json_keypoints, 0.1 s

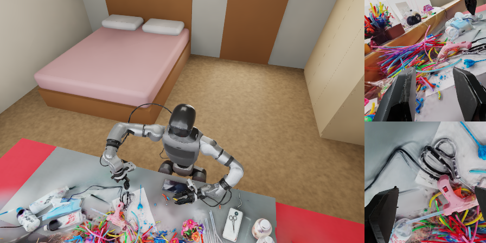R 247 -257 141, 5 -2 -100, 42 91 0, 79. L 251 40 142, 53 -85 4, -76 -50 -41, 37. Camera 664 195 1141, -67 -20 -71, -28 96 0
{"right": {"points": [241.9, -253.8, 261.0, 226.7, -301.2, 141.3, 268.3, -211.9, 141.2]}, "left": {"points": [187.2, 141.6, 136.3, 229.3, 25.8, 129.8, 272.8, 54.4, 153.4]}}

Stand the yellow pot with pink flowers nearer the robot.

{"right": {"points": [242.0, -253.8, 260.9, 226.2, -301.9, 141.2, 268.4, -211.4, 141.0]}, "left": {"points": [174.1, 173.5, 116.2, 253.3, 79.2, 108.4, 287.5, 124.9, 116.9]}}
